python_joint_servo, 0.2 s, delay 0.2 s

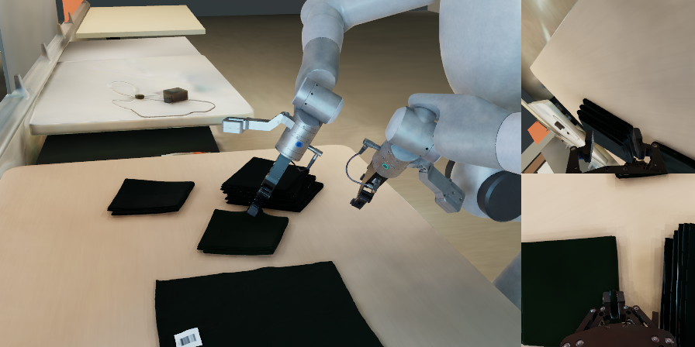R joints 64 32 -101 -96 129 -15 -66, 453 -99 31, 48 -7 -87, -33 -94 -11, 9. L joints -39 48 79 -116 81 -35 -15, 251 -27 88, 3 -73 -68, 53 59 -61, 50. Camera 635 941 545, -17 -91 -38, -98 19 0
right.servo_j([1.119, 0.551, -1.770, -1.667, 2.258, -0.256, -1.148])
right.gripper.move(0.009)
left.servo_j([-0.686, 0.843, 1.387, -2.028, 1.422, -0.604, -0.255])
left.gripper.move(0.050)

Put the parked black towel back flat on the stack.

right.servo_j([1.254, 0.713, -1.690, -1.920, 2.340, -0.238, -1.298])
right.gripper.move(0.000)
